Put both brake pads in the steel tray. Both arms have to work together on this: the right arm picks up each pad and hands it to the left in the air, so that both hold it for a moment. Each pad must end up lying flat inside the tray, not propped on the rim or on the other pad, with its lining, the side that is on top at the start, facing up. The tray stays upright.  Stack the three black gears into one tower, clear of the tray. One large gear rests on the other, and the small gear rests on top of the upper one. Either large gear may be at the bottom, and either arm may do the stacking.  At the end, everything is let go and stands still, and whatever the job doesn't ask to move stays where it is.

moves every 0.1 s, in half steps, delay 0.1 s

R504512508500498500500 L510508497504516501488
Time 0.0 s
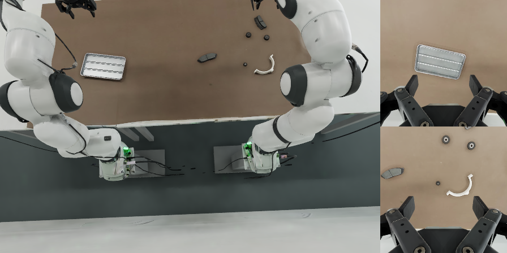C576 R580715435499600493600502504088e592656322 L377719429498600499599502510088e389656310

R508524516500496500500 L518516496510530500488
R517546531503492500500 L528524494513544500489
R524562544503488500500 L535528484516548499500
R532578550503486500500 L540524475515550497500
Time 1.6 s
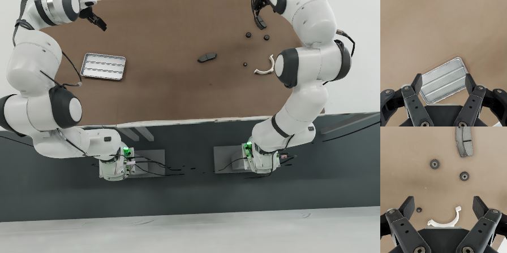C576 R590748456500600495597501522088e592664340 L390732428511598517580502439076e391654298

R530558549504486501500 L532512479513538487500
R527544544504488501500 L528506481511532489500
R529552548504488501500 L528510481511534489500
R528558552504488501500 L533510480511538489500
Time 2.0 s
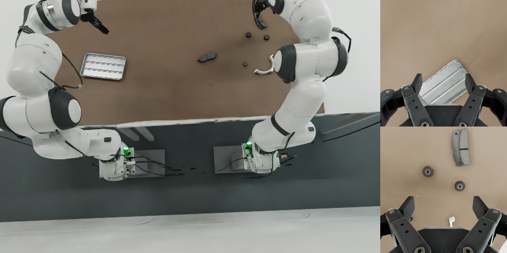C576 R594756461500600496596501528088e592667345 L393735427518597518568501427076e390654297

R523544546503490500500 L529506482510532487500
R524552547502488501500 L531508483510534487500
R525560552503486502500 L531510483511538486500
R523548546504490501500 L527508485510532487500
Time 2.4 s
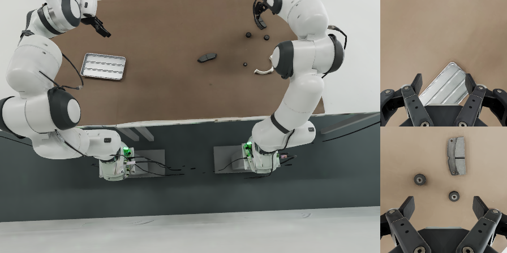C576 R596764466501600497594500533088e593671351 L396737426526595517554500416076e390654297

R523558546503490502500 L529512485508534486500
R522564547503488502500 L534514486507538485500
R518550539503488502500 L530510488505532486500
R515552537503490502500 L530514490504534485500
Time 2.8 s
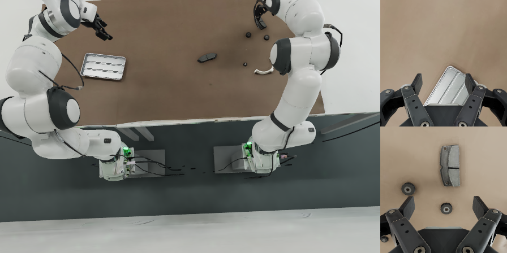C576 R600774471501600498593500538088e594676356 L399739424533593515538501408076e389654297

R511550531503490502500 L529516492503536487500
R508544526505490504500 L529516495501534486500
R506542522504492505500 L530516498501534486500
R505536516502494504500 L530512500501532486500
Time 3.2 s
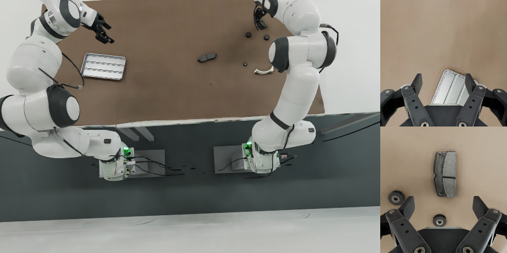C576 R601782474502600499591499541088e594680360 L402742422539591510523501403076e389654299

R502530514502496504500 L528508504501530486500
R499524512502496504500 L524504506500526487500
R499518512504496505500 L524504506500524487500
R497514510502498504500 L524504506500526487500
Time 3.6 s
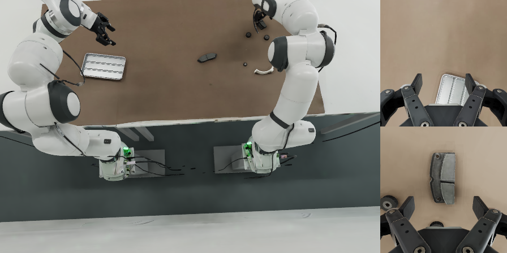C576 R601786475502600499590499543088e594682362 L404744421544590505510500400076e389655302

R498512509 L525506504500526487500
R498514509 L524506506500526487500
R498510509 L522504507500520487500
R498508509 L518498509500514490500
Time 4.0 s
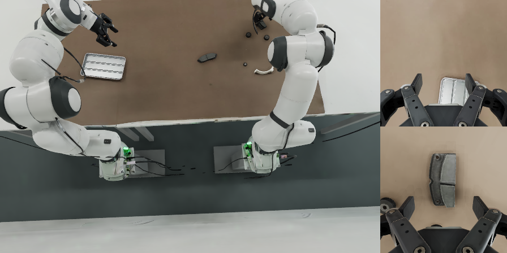C576 R601788475502600498590499543088e594682362 L407746420547588499498500400076e389655305

R498504509 L513496510501508493500
R498500509 L511492509501506493500
R498500509 L511490506501504493500
R498500506 L511492506501504493500
